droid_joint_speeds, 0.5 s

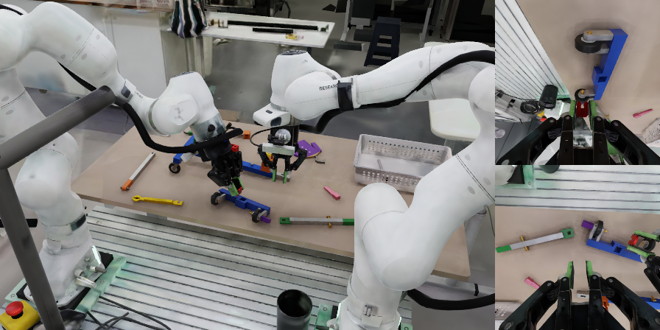R joints 106 -45 -56 -145 -31 110 -111, 252 -125 125, -13 2 -99, -11 99 3, 21. L joints -66 -18 8 -154 -33 151 -103, 211 -10 90, -11 -43 -90, 97 -25 0, 19. Camera -731 -326 829, 80 24 -55, 29 -96 0

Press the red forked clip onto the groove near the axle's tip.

[-0.02, 0.00, 0.01, -0.01, 0.00, 0.01, 0.00, 0.75, -0.40, 0.20, 0.30, 0.06, -1.05, 0.16, 0.93, 1.00]
